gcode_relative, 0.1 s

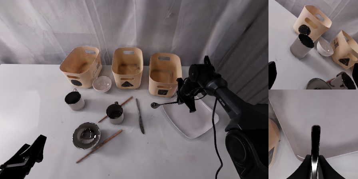R 416 -264 118, 11 1 -99, -98 -19 -11, 9. L 189 292 193, 98 0 -21, 13 -80 59, 100. Camera 86 -47 638, 61 1 -80, 2 -100 0

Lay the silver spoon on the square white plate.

T1 G91 G1 X-0.1 Y-23.9 Z-8.9 A0.1 B0.7 C-4.6 S0.0
